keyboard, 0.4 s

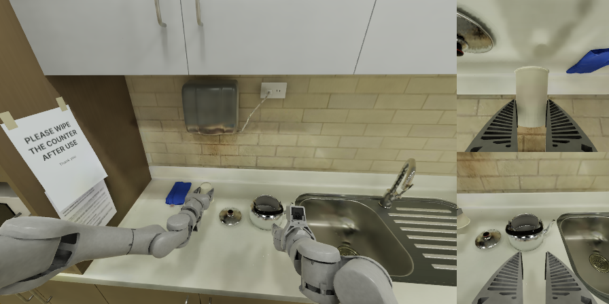R 187 567 441, 8 64 76, 99 0 -10, 45. L -117 608 691, 13 32 94, -99 0 14, 57. Base. Camera 732, -1 50 87, 100 1 0

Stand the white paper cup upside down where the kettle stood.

L> d1 f23 w28 i1 x2
